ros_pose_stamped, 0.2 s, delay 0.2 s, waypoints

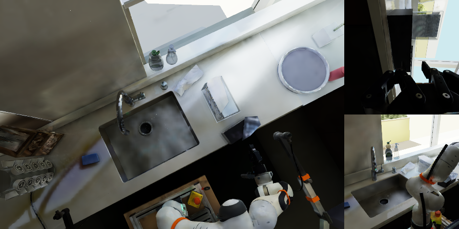R 154 -612 68, 97 -18 -15, 14 -4 99, 41. Camera 384 -181 1332, 13 -6 -99, -44 -90 0
pose: {position: {x: 0.1542, y: -0.6118, z: 0.0681}, orientation: {x: 0.586, y: 0.481, z: 0.419, w: 0.500}}
gripper: {position: 0.0408}

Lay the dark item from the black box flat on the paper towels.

pose: {position: {x: 0.1639, y: -0.6313, z: 0.0644}, orientation: {x: 0.574, y: 0.474, z: 0.423, w: 0.516}}
gripper: {position: 0.0412}
